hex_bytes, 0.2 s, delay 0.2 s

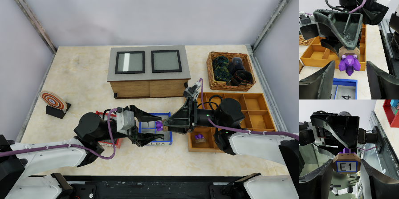R 43 518 209, -99 -2 13, -1 100 6, 42. L 19 516 197, 99 -13 11, 12 4 -99, 53. Camera 709, -2 87 50, 100 2 0

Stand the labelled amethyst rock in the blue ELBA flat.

800800800800800800A4D80680180D805810805622
